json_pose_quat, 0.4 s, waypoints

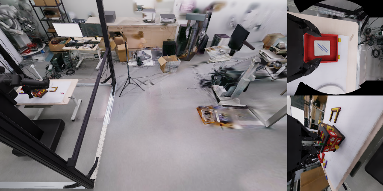R 280 -4 154, 62 32 -72, -46 89 -1, 20. L 524 300 35, 27 1 -96, 4 -100 0, 94. Camera -1253 -1711 1713, 67 -1 -74, -2 -100 0
{"right": {"position": [0.280, -0.004, 0.154], "rotation": [0.367, -0.219, 0.900, 0.087], "gripper": 0.020}, "left": {"position": [0.524, 0.300, 0.035], "rotation": [0.003, -0.991, -0.021, -0.134], "gripper": 0.094}}

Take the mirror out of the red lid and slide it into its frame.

{"right": {"gripper": 0.019}, "left": {"position": [0.530, 0.299, 0.020], "rotation": [0.000, -0.991, -0.021, -0.132]}}
